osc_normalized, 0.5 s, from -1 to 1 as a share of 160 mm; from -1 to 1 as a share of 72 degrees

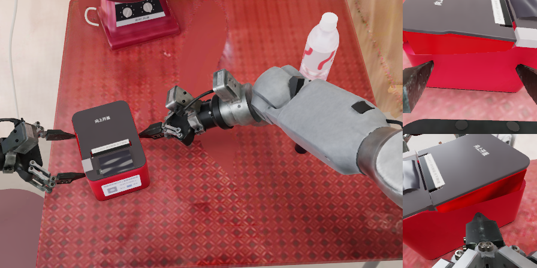R 648 111 67, 7 87 -49, 100 -7 2, 0. L 608 229 67, 26 -83 -49, -96 -29 -1, 88. Camera 113 20 914, 53 -3 -85, -5 -100 0

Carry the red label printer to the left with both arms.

[0.055, -0.116, 0.022, -0.010, -0.005, -0.010, 1.00, -0.026, 0.111, -0.003, 0.017, 0.006, 0.013, -0.99]
